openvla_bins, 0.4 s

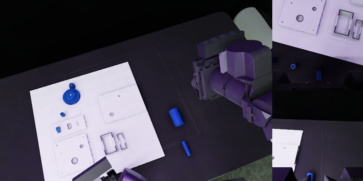R 168 -20 594, -31 -36 88, 92 -36 17, 28. L -62 309 636, -24 6 97, 82 -52 24, 37. Camera 761, -1 -42 -91

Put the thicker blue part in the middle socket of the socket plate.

128 128 128 128 128 128 96 124 122 132 128 127 130 130
